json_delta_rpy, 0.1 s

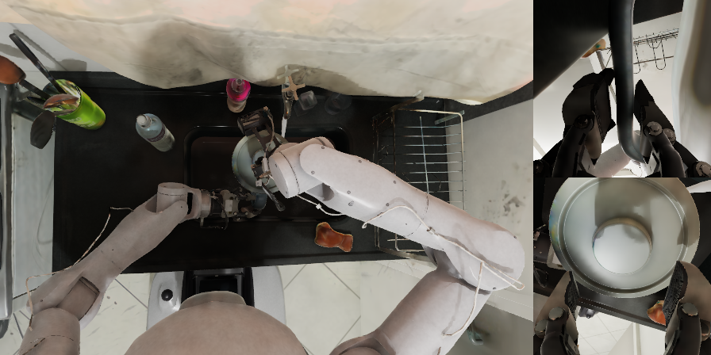R 407 -120 341, 17 10 -98, 42 -91 -2, 81. L 305 -112 159, -2 -96 -26, 97 -8 24, 16. Camera 306 -8 1079, 8 -14 -99, -1 -99 14

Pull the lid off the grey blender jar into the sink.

{"right": {"position": {"x": 1.1, "y": 1.4, "z": -0.8}, "rotation": {"roll": -0.4, "pitch": 0.3, "yaw": 0.0}}, "left": {"position": {"x": 0.4, "y": 0.3, "z": -0.1}, "grip": 0.00}}
